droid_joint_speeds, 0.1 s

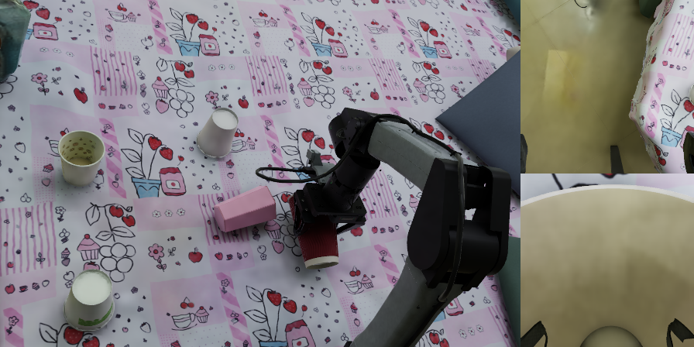R joints -29 110 73 -64 -1 -7, 260 -370 51, -16 11 -98, -37 -93 -5, 74. L joints 14 76 98 -84 6 11, 269 277 322, 46 1 -89, 3 -100 0, 98. Camera 76 199 846, 32 -53 -79, -50 -80 33

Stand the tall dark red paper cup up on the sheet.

[0.00, 0.01, 0.02, -0.01, 0.01, -0.04, 0.26, 0.00, 0.00, 0.00, 0.00, 0.00, 0.00, 0.00]
